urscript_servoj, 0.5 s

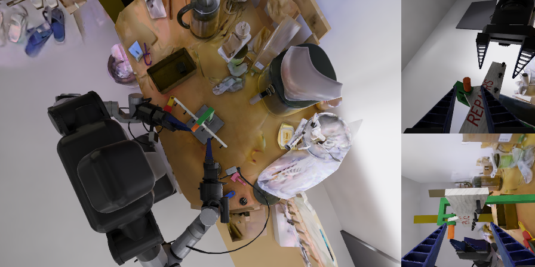R joints 3 -38 8 -123 -115 42 -76, 333 -43 290, 48 88 0, 0 0 -100, 80. L joints 21 24 -23 -117 159 46 -42, 276 38 318, 54 -70 47, 22 -43 -88, 45. Camera 281 -58 1347, 3 5 -100, 90 -44 1
servoj([0.0508, -0.6623, 0.1365, -2.1471, -2.0059, 0.7368, -1.3327]) # right
rq_move(57) # right
servoj([0.3661, 0.4217, -0.4001, -2.0485, 2.7692, 0.8036, -0.7354]) # left
rq_move(144) # left

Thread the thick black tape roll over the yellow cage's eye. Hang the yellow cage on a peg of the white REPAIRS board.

servoj([0.2196, -0.7728, -0.0131, -2.2204, -2.0989, 0.8077, -1.2923]) # right
rq_move(56) # right
servoj([0.4797, 0.4717, -0.3608, -2.1164, 2.6701, 0.7733, -0.6848]) # left
rq_move(141) # left
